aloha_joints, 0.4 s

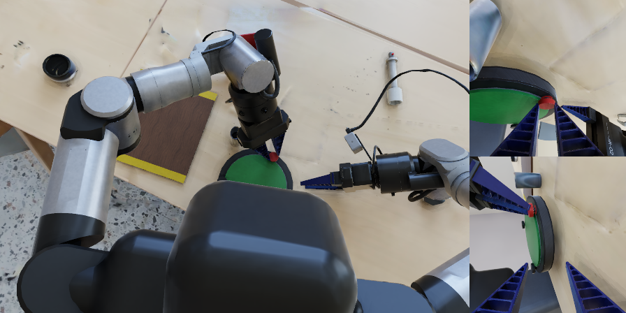R joints -59 -66 101 -73 0 -69 38, 253 -152 47, -14 93 -34, 5 -34 -94, 56. L joints -82 26 -73 -64 110 77 2, 312 -61 58, -37 -31 -88, 61 -79 2, 23. Camera 92 -1 983, 21 3 -98, 14 -99 0
[-1.426, 0.456, -1.282, -1.123, 1.919, 1.336, 0.033, 0.22, -1.028, -1.160, 1.758, -1.266, -0.008, -1.213, 0.657, 0.54]

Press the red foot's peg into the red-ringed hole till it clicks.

[-1.426, 0.454, -1.287, -1.125, 1.916, 1.335, 0.026, 0.39, -1.028, -1.160, 1.758, -1.266, -0.008, -1.213, 0.657, 0.54]
